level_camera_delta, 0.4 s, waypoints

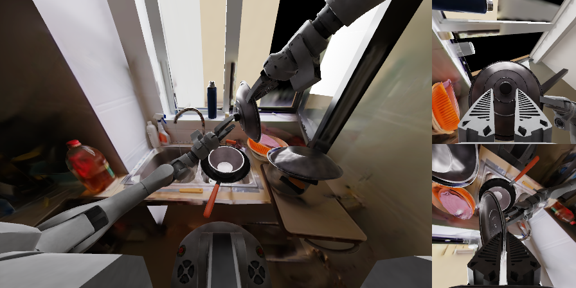R 137 112 493, -42 75 52, -87 -16 -47, 12. L 79 239 564, 74 -46 49, -18 -84 -52, 62. Base. Camera 729, 0 54 84, 100 0 0

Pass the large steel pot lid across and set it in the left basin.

R500500500500500500488 L519486512501500500461 B500500500
